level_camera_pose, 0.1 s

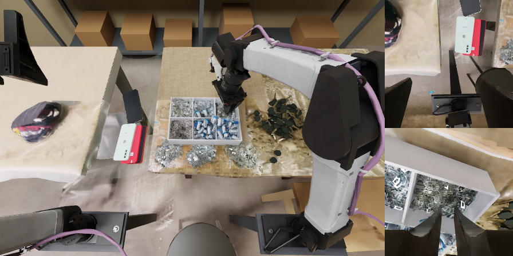R 124 528 327, -4 99 12, 94 -1 35, 16. L -340 254 232, 2 88 47, 100 0 -3, 87. Camera 571, -1 90 43, 100 1 0
R531632332496599512594499535016 L415563308502588547600500497087

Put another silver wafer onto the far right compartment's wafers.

R531625331497599510595499532016
